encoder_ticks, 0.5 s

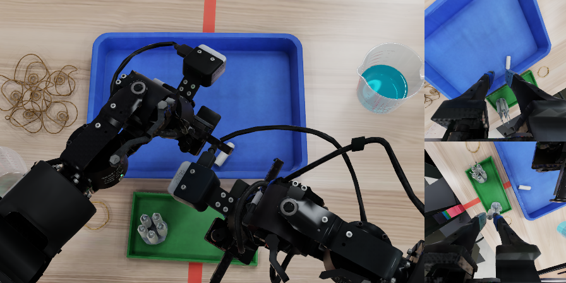R joints 32 41 -67 113 43 1 -69, 202 -45 135, 13 29 -95, 91 -42 0, 13. L joints -36 -7 44 63 -34 3 66, 347 3 92, 23 -27 -94, -52 -85 11, 21. Camera 53 -39 900, 32 2 -95, 7 -100 0
2407,2510,1284,3337,2536,2057,1262,13,1637,1967,2552,2761,1666,2077,2799,21

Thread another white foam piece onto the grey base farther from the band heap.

2403,2514,1281,3332,2531,2060,1271,7,1637,1968,2552,2760,1666,2077,2799,20
